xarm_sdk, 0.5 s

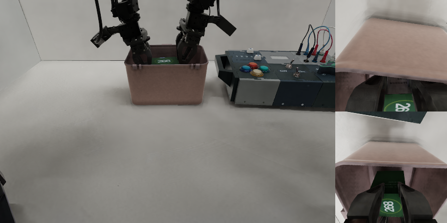R 451 -22 96, -2 22 -98, -100 -4 1, 24. L 439 76 87, -2 -22 -98, 99 11 -5, 24. Camera -99 10 327, 81 1 -59, 1 -100 -1
right.set_servo_cartesian([451.5, -22.2, 95.9, 179.6, 12.5, -87.5])
right.set_gripper_position(295)
left.set_servo_cartesian([439.3, 75.7, 87.0, -177.2, 12.2, 96.9])
left.set_gripper_position(302)

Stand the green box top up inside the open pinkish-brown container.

right.set_servo_cartesian([439.7, 1.5, 82.6, 180.2, 13.6, -85.4])
left.set_servo_cartesian([429.2, 43.7, 84.7, -178.7, 13.6, 93.9])
